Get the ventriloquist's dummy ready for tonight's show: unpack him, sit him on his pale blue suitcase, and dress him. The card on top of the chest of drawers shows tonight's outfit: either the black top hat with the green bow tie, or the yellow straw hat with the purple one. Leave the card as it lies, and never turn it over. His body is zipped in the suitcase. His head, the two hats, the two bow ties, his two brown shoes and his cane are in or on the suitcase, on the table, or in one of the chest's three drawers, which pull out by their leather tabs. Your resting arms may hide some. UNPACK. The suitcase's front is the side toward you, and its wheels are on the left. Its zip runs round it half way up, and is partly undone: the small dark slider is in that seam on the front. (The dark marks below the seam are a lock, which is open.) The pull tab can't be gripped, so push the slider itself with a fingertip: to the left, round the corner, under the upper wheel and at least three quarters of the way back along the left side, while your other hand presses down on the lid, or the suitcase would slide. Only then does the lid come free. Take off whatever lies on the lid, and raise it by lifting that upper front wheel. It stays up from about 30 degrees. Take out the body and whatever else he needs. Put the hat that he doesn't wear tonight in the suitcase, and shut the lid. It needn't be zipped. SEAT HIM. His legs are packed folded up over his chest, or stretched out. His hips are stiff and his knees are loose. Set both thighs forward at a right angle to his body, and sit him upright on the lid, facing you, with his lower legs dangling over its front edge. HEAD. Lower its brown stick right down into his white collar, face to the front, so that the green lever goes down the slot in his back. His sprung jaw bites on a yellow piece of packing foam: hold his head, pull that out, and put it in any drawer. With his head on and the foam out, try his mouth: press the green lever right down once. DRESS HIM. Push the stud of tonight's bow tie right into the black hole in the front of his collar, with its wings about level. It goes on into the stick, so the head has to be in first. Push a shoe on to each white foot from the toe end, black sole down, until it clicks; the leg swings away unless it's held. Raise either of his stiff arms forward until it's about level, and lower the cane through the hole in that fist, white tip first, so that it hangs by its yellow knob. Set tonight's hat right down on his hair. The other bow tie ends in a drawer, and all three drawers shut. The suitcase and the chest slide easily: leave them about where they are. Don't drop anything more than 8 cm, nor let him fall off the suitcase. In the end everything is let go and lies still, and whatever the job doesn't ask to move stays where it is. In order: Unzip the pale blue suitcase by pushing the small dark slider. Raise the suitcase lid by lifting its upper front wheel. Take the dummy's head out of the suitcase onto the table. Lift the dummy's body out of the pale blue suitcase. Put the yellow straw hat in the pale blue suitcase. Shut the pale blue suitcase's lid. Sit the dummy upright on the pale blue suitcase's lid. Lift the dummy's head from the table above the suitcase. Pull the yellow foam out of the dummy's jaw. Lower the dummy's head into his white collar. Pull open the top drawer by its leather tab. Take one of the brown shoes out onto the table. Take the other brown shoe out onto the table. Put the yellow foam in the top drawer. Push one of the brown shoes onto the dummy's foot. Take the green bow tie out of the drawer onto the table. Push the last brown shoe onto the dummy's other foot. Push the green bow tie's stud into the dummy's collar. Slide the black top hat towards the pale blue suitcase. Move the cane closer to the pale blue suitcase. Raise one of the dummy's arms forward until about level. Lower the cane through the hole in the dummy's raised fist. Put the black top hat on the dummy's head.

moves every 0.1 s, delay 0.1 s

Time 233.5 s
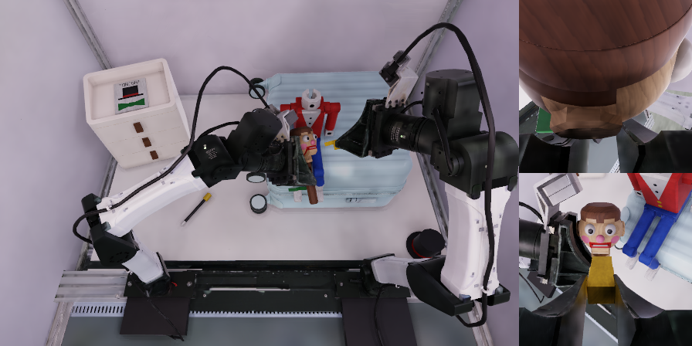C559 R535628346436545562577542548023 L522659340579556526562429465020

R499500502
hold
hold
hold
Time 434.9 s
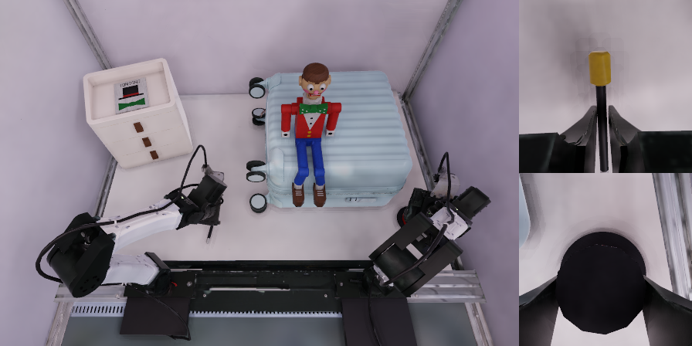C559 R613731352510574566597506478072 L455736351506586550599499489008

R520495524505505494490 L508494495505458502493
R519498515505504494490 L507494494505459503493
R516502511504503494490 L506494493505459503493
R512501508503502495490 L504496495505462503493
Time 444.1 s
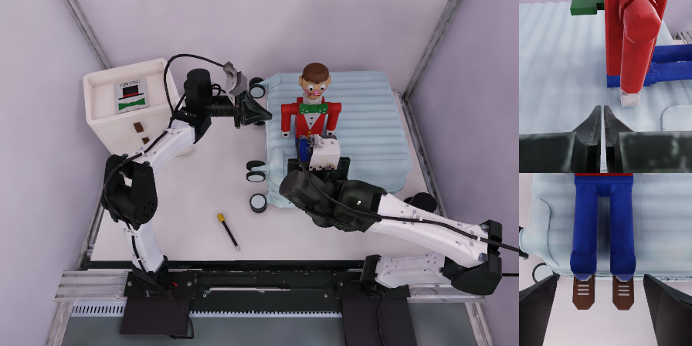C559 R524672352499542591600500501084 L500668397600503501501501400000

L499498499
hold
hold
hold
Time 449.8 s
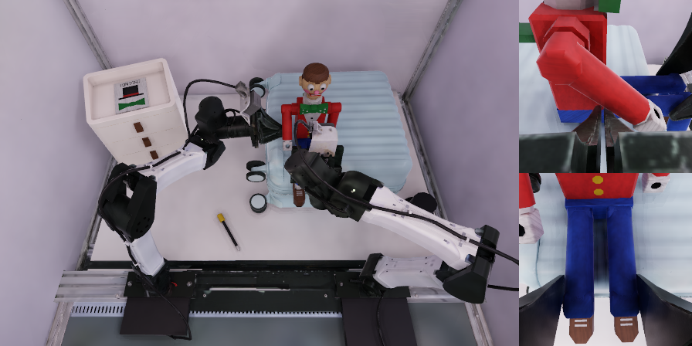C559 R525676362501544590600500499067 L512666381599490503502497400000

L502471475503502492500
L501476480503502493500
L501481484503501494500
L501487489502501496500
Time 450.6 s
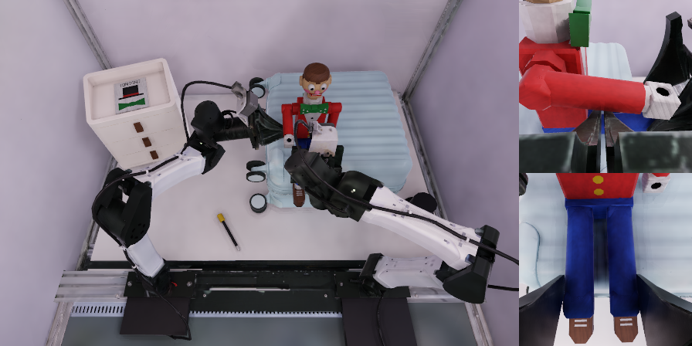C559 R525676362501544590600500499067 L513660377599485501501497400000

L500494493
L500497497
hold
L499503502
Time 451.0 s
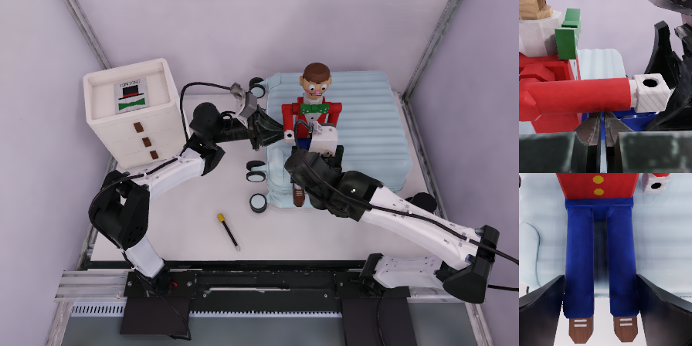C559 R525676362501544590600500499067 L513658374599483500499499400000

L499503502
L499503502
L499503502
L499503502
L499503502
L499503502
L500503502
L500503502
L500503502
L500503502
L500503502
L500502502
L500502502
L500503502
R500500500500500500518 L500502502
R500500500500500500518 L500502502
R500500500500500500518 L500502502
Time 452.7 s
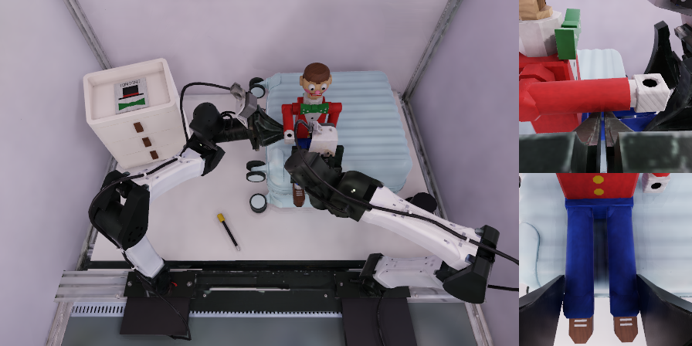C559 R525676362501544590600500499075 L513658374599483500499499400000

L500502501
L500502501
L500502501
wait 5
L499503500
L497504500
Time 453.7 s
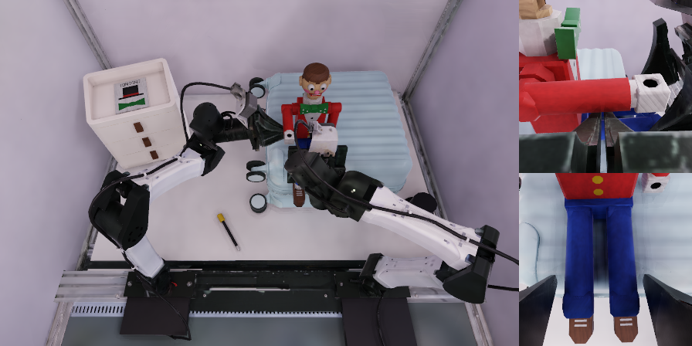C559 R525676362501544590600500499084 L513658374599483500499499400000

R500497493 L488505500
R500494487 L481506499
R500487475 L469503500
R499479464 L461495498
R500471459501502502500 L462483501503501501500
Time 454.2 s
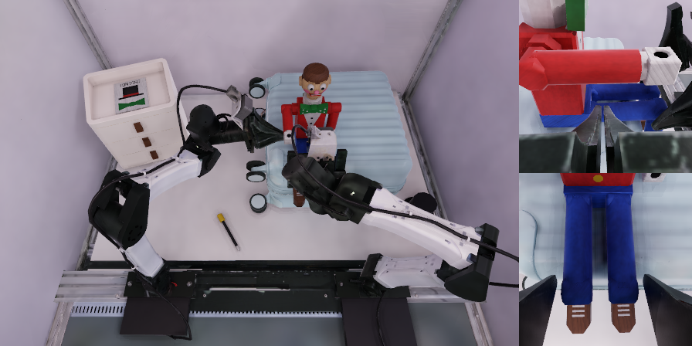C559 R525676358501545589600497500084 L508663377599486502501496400000

R505472458500503502500 L467476504504502503500
R488479475492502499500 L475473512503503507500
R470486490485500496500 L481471520503503511500
R450494501479495495500 L483470525503503513500
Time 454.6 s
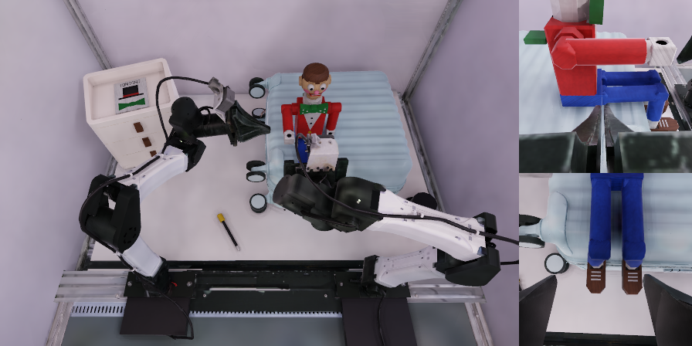C559 R519666347497546589600501503084 L498658381599489502502497400000

R437504501475490496500 L485479528500503515500
R435515495472484496460 L485493530496503517500
R433520490472481497460 L485501531493502518500
R435529486472479496463 L488508517493502514500
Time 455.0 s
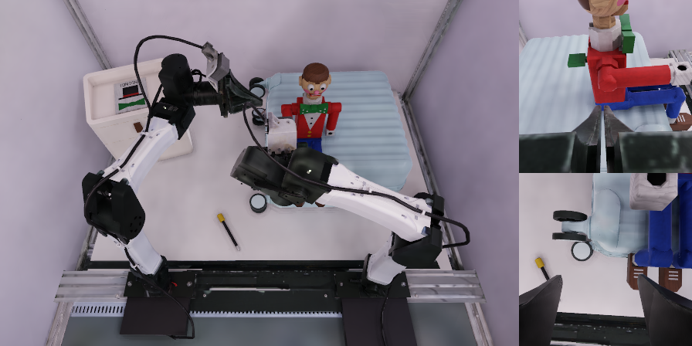C559 R500665351494563578600499508060 L494645392600499502502505400000

R436536483473478496490 L491512503493503509500
R440544482475479495493 L494515491494504505500
R443549482477481495500 L497508492497504502500
R449553485479483495500 L498502495499503501500
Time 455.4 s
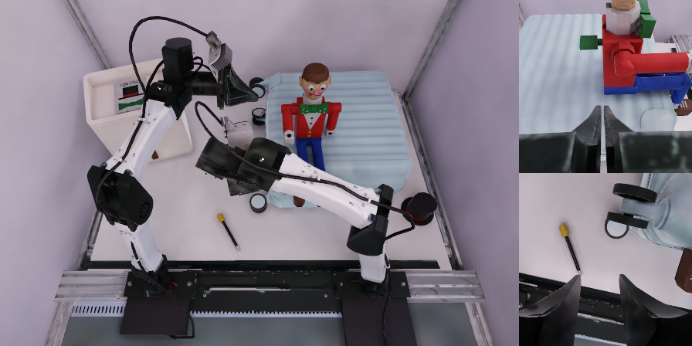C559 R478679349486581557596498526036 L492648395600509502502499400000

R452555487481484495500 L498499496
R457558491483486496500 L499498497
R458559496484487497500 L499496499
R463561502485488499500 L499496500
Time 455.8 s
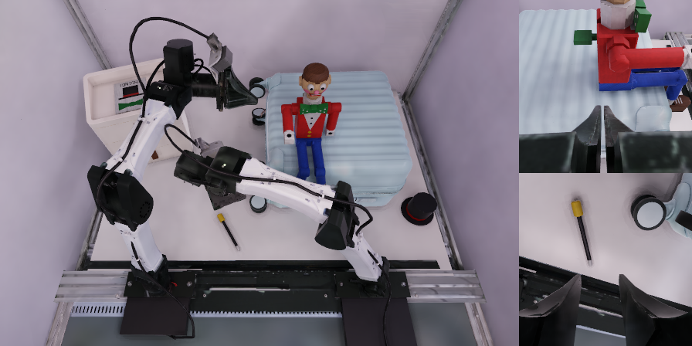C559 R468697347489590542593494537036 L491649394599510500501498400000

R465561506485489500500 L500497500
R472557508487490501500 L500498500
R476552507488490502500
R479545506489491503500
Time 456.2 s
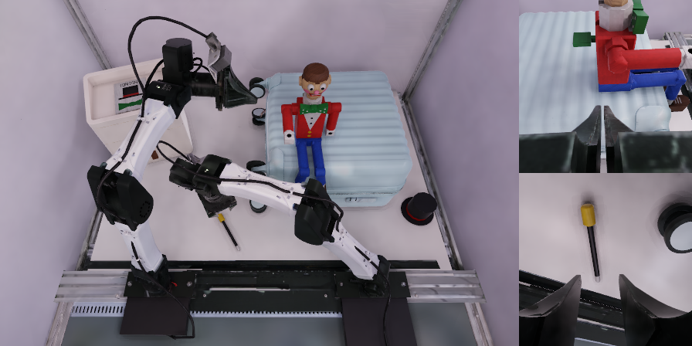C559 R461719350493596528589494544036 L491648394600510500500499400000

R481542505489492503500
R486530502491493503500
R489518499494495503500
R489503497496496505500
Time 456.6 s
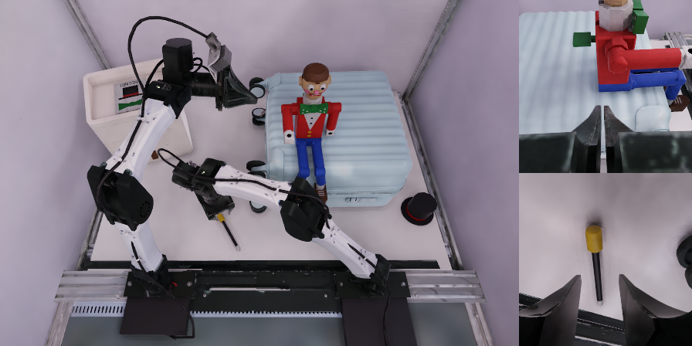C559 R459731352493598521588496548036 L491648394600510500500499400000

R490496496497496505500
R492496496497497504500
R493496496497497504500
R493496497498498503500
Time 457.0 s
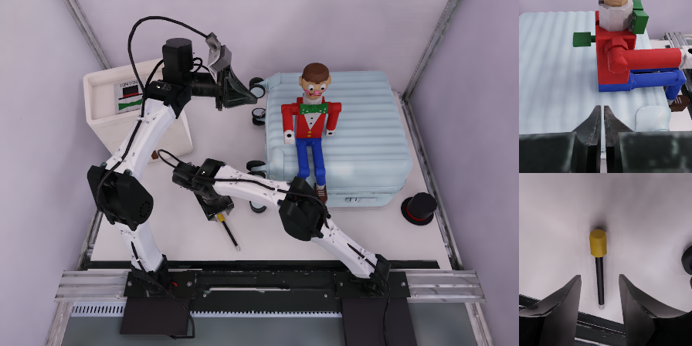C559 R458731352491598520587498549036 L491648394600510500500499400000

R494496498499498503500
R496496500
R498498500
hold
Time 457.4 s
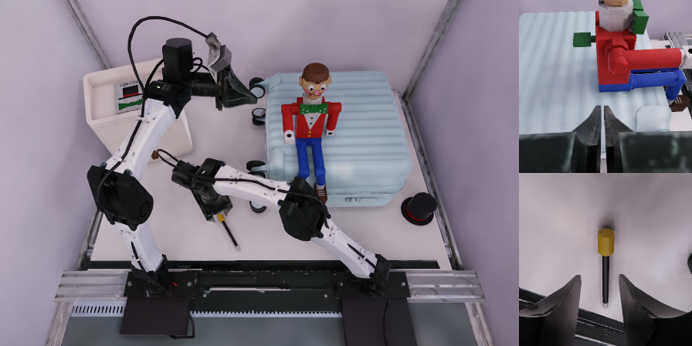C559 R456730351488598518586501551036 L491648394600510500500499400000

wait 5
R501502503
R501505505
R501511508501501500500
R502518511
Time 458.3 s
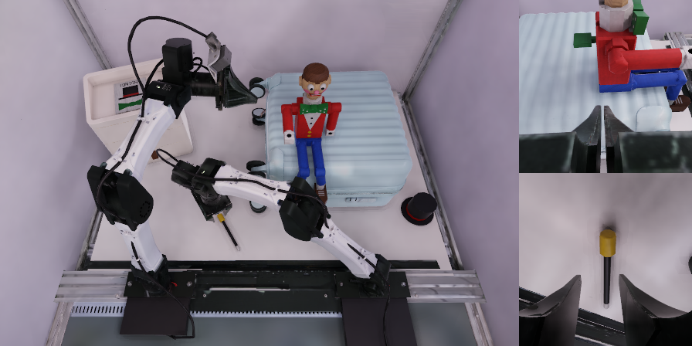C559 R456730351487598518586502551036 L491648394600510500500499400000

R504518509
R505523507499501497500
R505526504499501497500
R504528503499501496500
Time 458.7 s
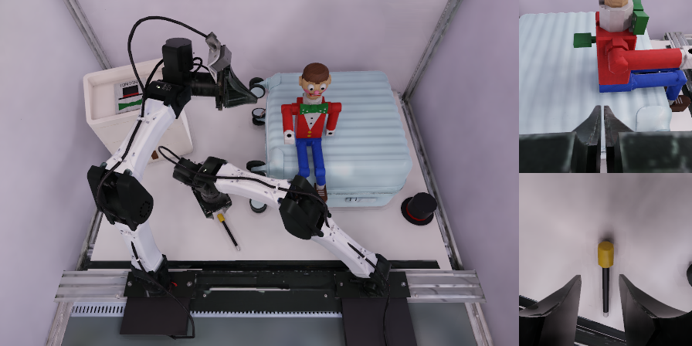C559 R455731354485597520586503551036 L491648394600510500500499400000

R505528501498500496500
R506527501498500496500
R506525502498500496500
R506525502498501496500
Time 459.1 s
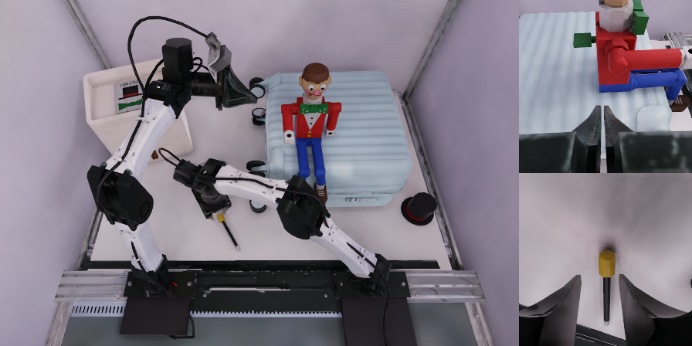C559 R454735355485597520586503551036 L491648394600510500500499400000

R506526502498501496500
R506527501498500496500
R506524500498500496500
R507521499498500496500
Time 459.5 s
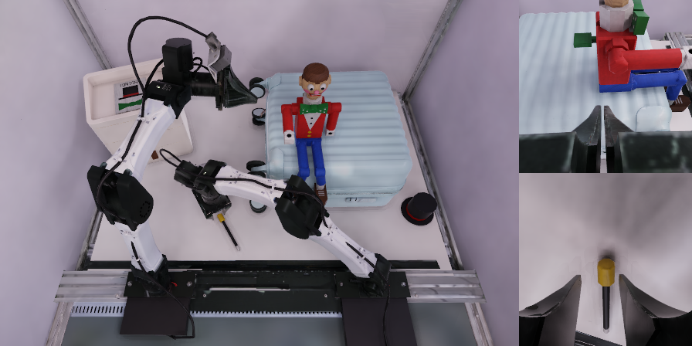C559 R454737356485597520586503550036 L491648394600510500500499400000

R508520499498500496500
R508519498498500496500
R509518498498501495500
R508516498498501496500
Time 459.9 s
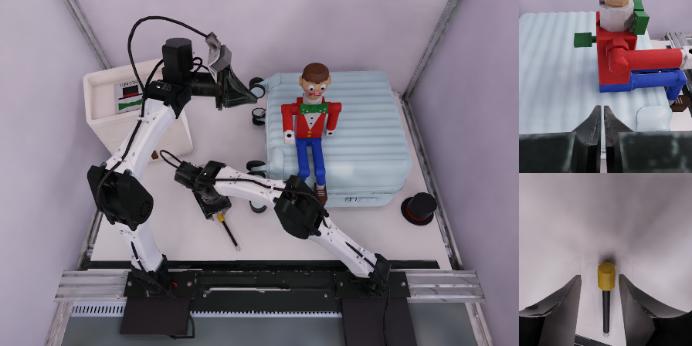C559 R454738356485597520586503551036 L491648394600510500500499400000

R507515499498501496500
R506511499499501497500
R503506500
R502501500
